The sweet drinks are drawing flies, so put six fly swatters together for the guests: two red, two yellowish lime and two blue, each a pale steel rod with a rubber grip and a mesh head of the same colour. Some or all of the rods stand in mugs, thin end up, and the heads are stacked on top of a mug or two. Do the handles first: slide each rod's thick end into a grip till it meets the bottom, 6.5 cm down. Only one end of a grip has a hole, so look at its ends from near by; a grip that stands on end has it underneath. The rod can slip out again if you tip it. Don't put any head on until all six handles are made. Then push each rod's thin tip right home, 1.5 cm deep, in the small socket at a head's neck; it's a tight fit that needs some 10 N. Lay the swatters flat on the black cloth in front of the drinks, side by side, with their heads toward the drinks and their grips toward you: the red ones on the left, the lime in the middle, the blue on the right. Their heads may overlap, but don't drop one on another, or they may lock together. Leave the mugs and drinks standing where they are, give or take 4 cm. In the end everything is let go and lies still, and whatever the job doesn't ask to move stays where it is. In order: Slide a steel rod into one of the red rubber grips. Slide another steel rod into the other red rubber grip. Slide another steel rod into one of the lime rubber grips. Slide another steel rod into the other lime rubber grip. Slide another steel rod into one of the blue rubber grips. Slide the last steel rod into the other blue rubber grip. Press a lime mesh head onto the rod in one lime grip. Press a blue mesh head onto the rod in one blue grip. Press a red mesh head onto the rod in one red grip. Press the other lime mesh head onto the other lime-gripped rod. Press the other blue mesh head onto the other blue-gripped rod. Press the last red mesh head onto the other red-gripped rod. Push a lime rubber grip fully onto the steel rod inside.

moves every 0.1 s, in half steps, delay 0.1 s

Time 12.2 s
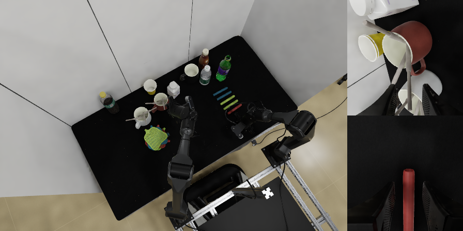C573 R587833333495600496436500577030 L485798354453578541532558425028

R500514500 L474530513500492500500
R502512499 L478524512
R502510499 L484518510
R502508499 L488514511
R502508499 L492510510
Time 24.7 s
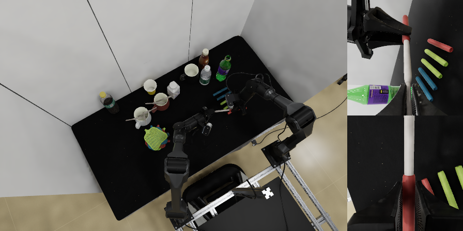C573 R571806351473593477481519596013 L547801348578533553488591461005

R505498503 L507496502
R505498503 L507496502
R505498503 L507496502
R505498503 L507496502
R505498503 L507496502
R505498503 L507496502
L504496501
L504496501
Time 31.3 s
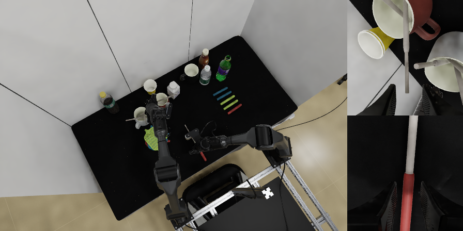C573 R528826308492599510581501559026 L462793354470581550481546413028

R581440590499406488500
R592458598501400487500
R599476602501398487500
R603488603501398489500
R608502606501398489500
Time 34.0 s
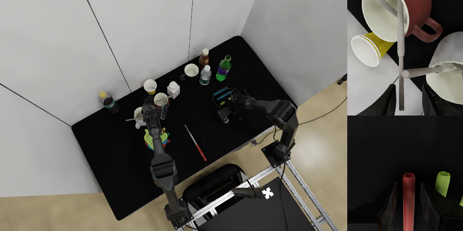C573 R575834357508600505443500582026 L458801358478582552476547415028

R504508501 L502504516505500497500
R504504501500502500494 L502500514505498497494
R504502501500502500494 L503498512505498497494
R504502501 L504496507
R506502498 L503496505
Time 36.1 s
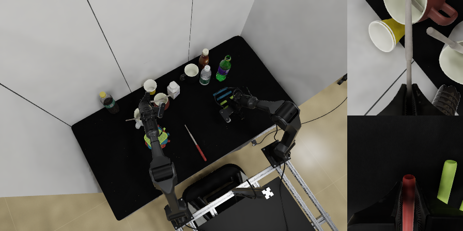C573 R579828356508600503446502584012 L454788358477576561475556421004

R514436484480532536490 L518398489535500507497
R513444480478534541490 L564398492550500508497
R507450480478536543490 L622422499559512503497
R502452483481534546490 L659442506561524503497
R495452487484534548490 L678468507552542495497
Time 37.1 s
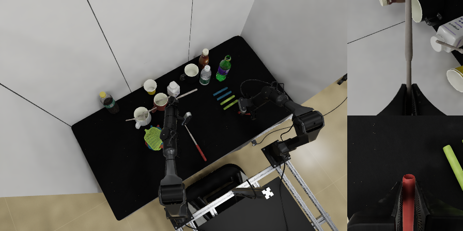C573 R584814350458589484486511598012 L497773356509537592464588469004

R472454495492520533490 L664558472487572472497
R464456497494514526490 L651570469479566475497
R459460500499508519490 L631570470476556479497
R462466504501504512490 L594548482484532488497
R469470506502502508490 L566526493492516494497
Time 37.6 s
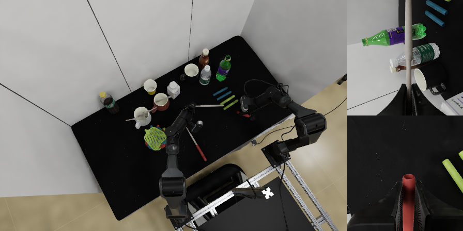C573 R581810348446582484494516599012 L524785351550541576467590473004

R475472509504502507490 L537508501499506496497
R478474512506500507490 L519500503
R482476511506500507490 L505498505
R483476513506500507490 L505498505
R483476513506500507490 L505498503
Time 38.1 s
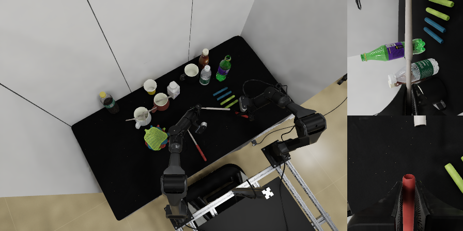C573 R580810347446582483495517598012 L528786350553541574467590473004

R483476513506500507490 L507498502
R486480508506500507490 L505498503
R493488504 L503498503
R496494501
hold
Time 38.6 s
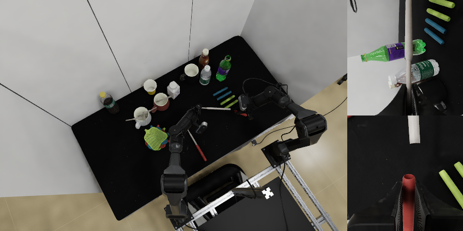C573 R578807349443581486495514599012 L528786351553541574468591473004

hold
hold
hold
R491494504
R480490509
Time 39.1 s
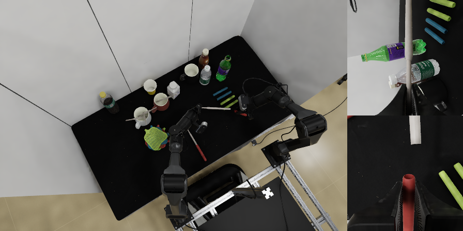C573 R577806349443581486494513599012 L528786351553541574468591473004

R473486509
R473490507
R478496502495504497490
R485502500495502497490
R494506500495502497490
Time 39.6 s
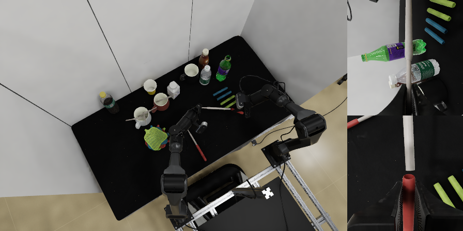C573 R572803350442580487494512599012 L528786351553541574468591473004

R498510501
R500510500
R500508500
R500508500
R501508502
R502508499
R502506499
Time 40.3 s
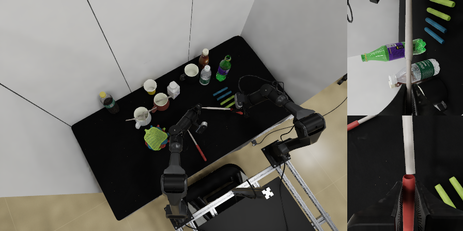C573 R571803350442580486494514599012 L528786351553541574467591473004

R502504501
R502504501
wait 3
R496500501
R492498502
R490498503
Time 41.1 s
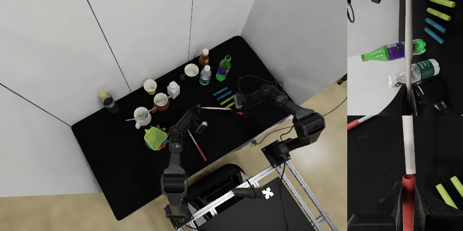C573 R571804350443581485494515599012 L528786351553541574468591473004

R491494504
R495494505
R495492505
R498490507
R500488506
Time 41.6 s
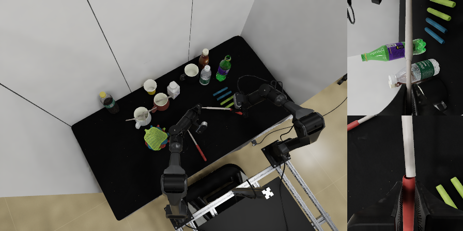C573 R571804351443581485495514599012 L528786351553541574468591473004

R502486506
R505488503
R502488501
R502490501
R501490502
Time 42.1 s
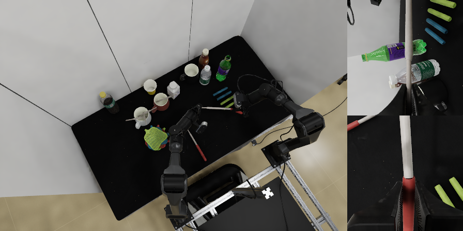C573 R571803351443581485494514599012 L529786351553541574468591473004

R501490502
R501490502
R501490502
R501492502
R499492502
R498494501
R498494501
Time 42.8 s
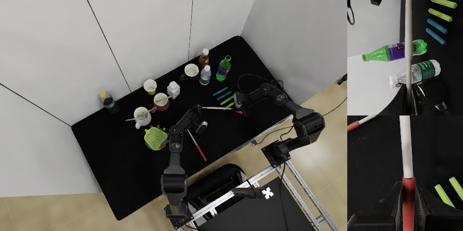C573 R571802351443581485494515599012 L529786351553540574469591473004

hold
hold
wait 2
R498496501500498494490
R498494499503496489490
R496494501505494478490
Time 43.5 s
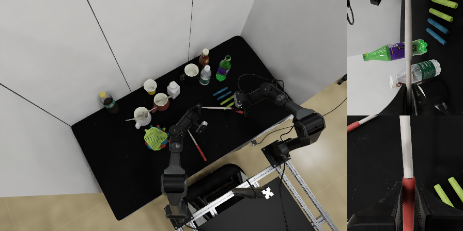C573 R571801351445582485494514599012 L529785351553540575469591473004

R494496502507492471490 L500504500
R492496500508490467490 L500504500
R491500498507490463490 L499506498
R489502497504492468490 L499506498
R489506497504494474490 L500506500
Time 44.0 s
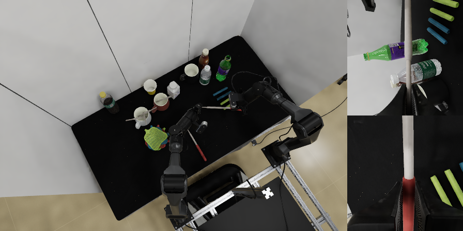C573 R570800351465593487490510599012 L529785351553540575469591473004

R491508498502496485490 L500506500
R495508497500496492490 L502506499
R498510499 L500504500
R498510499 L500504500
R498510499 L502504499
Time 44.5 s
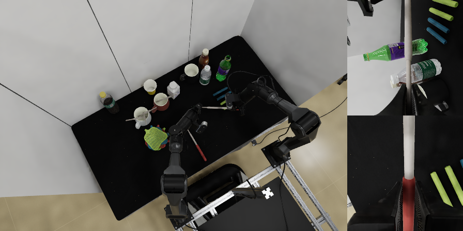C573 R569800351471595487490510599012 L529785351553540575468591474004

R498508499
R498506499
R498504501
hold
hold
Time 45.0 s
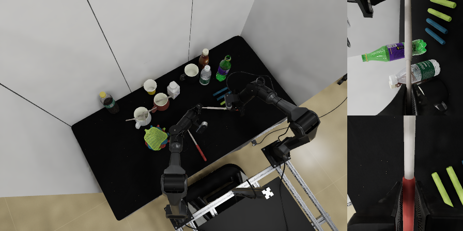C573 R569800351472595486489511599012 L529786351553541574468591473004

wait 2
R496498501501500496509 L506500500500500500509
R494492500502498493500 L513502501
R485488500500500494500 L521504501
R481486497 L525506502
R479488497 L526506504
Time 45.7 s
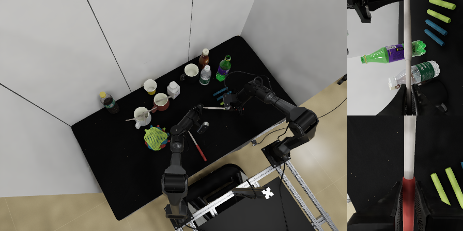C573 R567799351475596487487510599013 L531787351553541574467590473005

R477488498 L524508504
R479490499 L519508503
R481490499 L518506504
R492494500 L509502502
R500496500 L501500502
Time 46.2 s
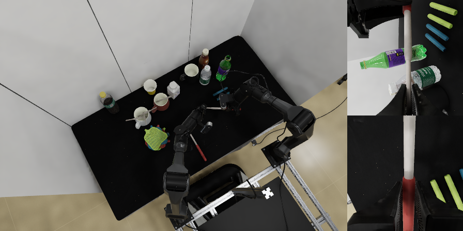C573 R563798351475596487488511599013 L535788351553541574467590473005

hold
hold
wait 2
R508500500500500500490 L494496502499500498490
R515502500 L487494499
R513502501 L488494501
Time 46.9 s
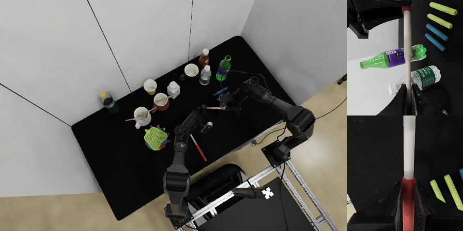C573 R563798350475596487488511599013 L535788351553541574468591472004

R510502499 L492494500
R511502501 L490494501
R511502501 L492494500
R509502502 L492494500
R507502502 L490494503
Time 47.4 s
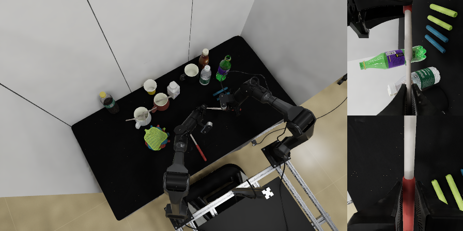C573 R563798350475596486487511599012 L535788351554541574468591472004

R505502503 L490494503
R505502503 L492494502
L492496502
L494496502
L494496502
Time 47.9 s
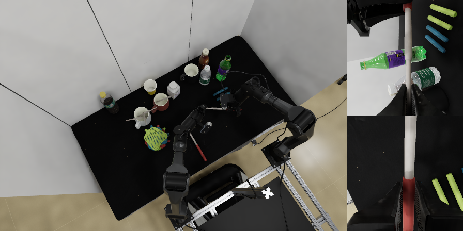C573 R564798350475596486487511599012 L534788351554541573468591473004

L496498501
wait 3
R496498501500500500509 L504500501500498500509
R494498502 L508502500
R490496501 L513502501
R484494502 L513504501
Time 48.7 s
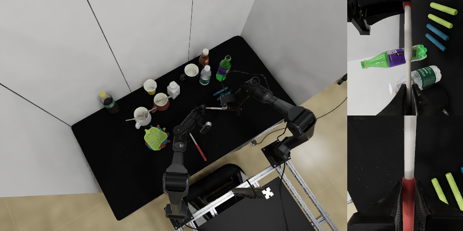C573 R564798350475596486487511599013 L534787351554541574468591473005

R482494501 L515506502
R481494499 L518506499
R485498498 L516506498
R488498495 L516506498
R488498495 L515506496
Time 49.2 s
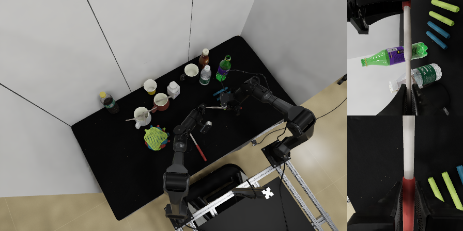C573 R564798352476596488488509599013 L534787352552541575468591473005

R488498495 L515506496
R488498495 L515506496
R488498495 L515506496
R488498495 L515506496
R488498495 L514506496
R490498494 L512506497
R493500496 L508504498
R496500499 L504504499
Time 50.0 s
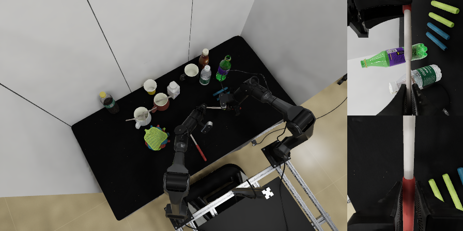C573 R563797351475596487488510599013 L535788351552541575468591473005

L502504499
hold
hold
hold
R500500500500500500490 L502500499500502500538
L502500499500502500538
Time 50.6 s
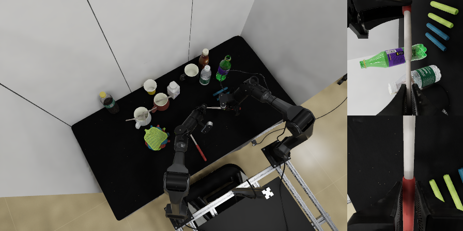C573 R562797351475596487488510599013 L535789351552542574467590472017

L500496500502500499525
R504502499 L500490500501500498505
R504502499 L500488500
R504502499 L501488502
R504502499 L501488502
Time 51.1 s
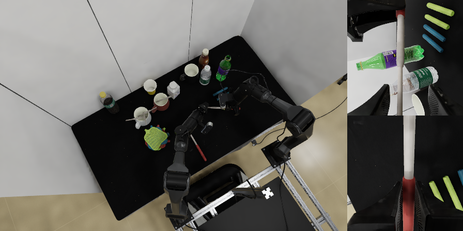C573 R562797351475596487488511599012 L535790351552543574467590472042

R508506508 L495486495
R515512517 L491484490
R519532508495510489490 L481480474
R519554495491520480490 L471480462
R509570473486536469490 L448486450497490503500
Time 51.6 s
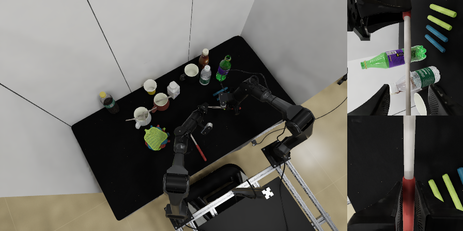C573 R564800351478596485492513599012 L533786348553541574468591472042

R499574457484548463490 L428494444491478504500
R479566443488554462490 L400510443484460508500
R468556440493558465490 L381524446478444512500
R456548435498560469490 L369530449477434516492
R447540433502560475490 L364532453476430519492
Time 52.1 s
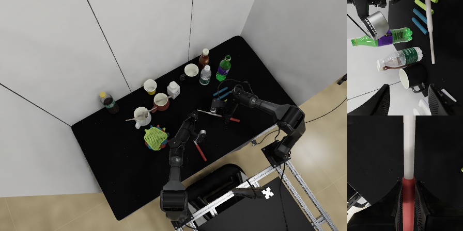C573 R560812339497598481531519593012 L516787336531550581471586457039

R437534432505560480490 L363524459478428520493
R430530429506560484490 L364516463478426520500
R426532424509562487490 L371508472480428520494
R427536420510562489490 L376504475480428518500
R434546422512560491490 L377498480480428518500
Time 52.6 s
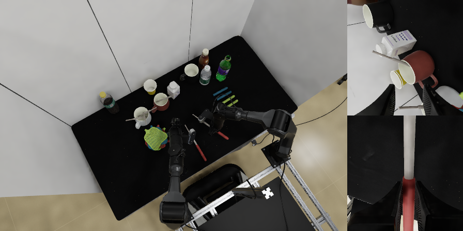C573 R546819323504599484568509573012 L490789330484562577486576436028

R439554425513556493490 L378498482479428516500
R455560446511544495490 L383508479476430510500
R467562461510534497490 L388516474477434508500
R481554484506518500490 L403524476481446505500
R489546499505510503490 L418528480484458502500
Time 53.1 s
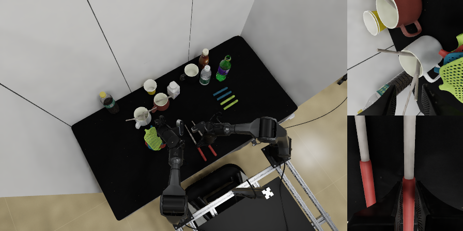C573 R538830310505599490586501551012 L469790328451568554511567427028

R495534505 L444526490490474501500
R502526506 L464522497494486500500
R503518505 L479514499496492501500
R503512505 L487508499496494501500
R505510505501498498515 L492504500
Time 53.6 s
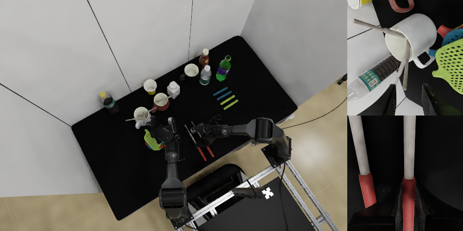C573 R537834311503599490587502549012 L462793328446570547519564426028

R505508505501498498515 L491502498
R505508505501498498512 L491504496
R503508505 L491504496
R503506503 L493504496
R503504503 L495502497
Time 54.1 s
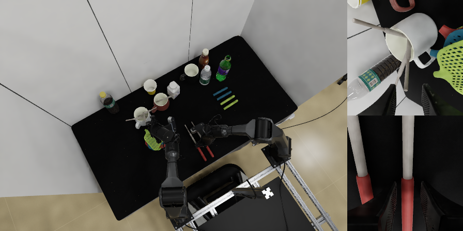C573 R538834311504599491587501550026 L462793328445570546519564426028

R502502501
hold
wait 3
R502490499
R502478499
R511450512501490502500
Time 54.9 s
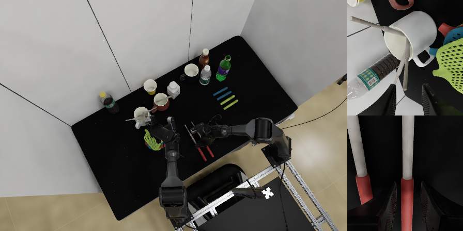C573 R538835311504600491586501550026 L462793328444570545519563425028

R520422522501480504500
R542414559502444508500
R567422592504414509500
R580444618508392506500
R583460627512382505500
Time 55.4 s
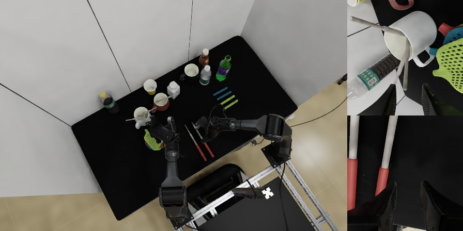C573 R544823321502600494567503574026 L462793328444570545519563425028

R579478630513378501500
R578490633514376498500
R576504633511376495500
R574514634509378494500
R563526616504396491500
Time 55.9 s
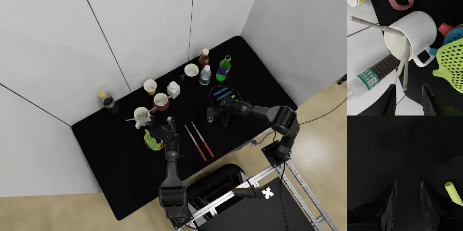C573 R563822351506600504481498598026 L462793328444570545519563425028

R556538597499412490500
R530538558498446494500
R506532531500472500500
R493516514503490503500
R489504507503496505500
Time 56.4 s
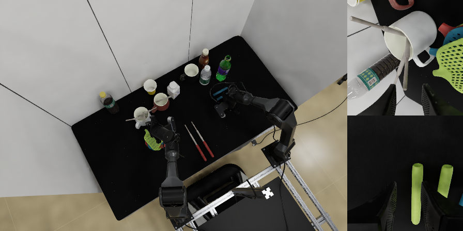C573 R571830363510599505446501584026 L462793328444570545519563425028

R493498504
R496496501
R496496499
R496496499
R496496499
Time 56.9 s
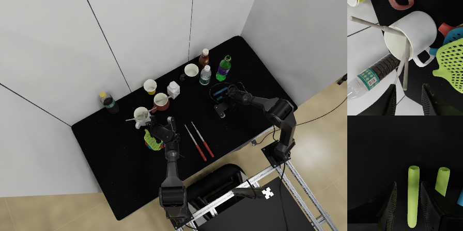C573 R571830363508599506445500584026 L462793328444570545519563425028

R498496501
R498496501
R498496501
R498496501
hold
hold
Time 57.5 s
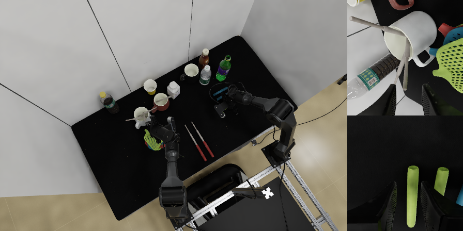C573 R571830363508599506445499584026 L462793328444570545519563425028

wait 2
L511498503
L522498505498496499500
L538500517487494499500
L550502526480492501500
L533512524482496501500
L508520514490498501500
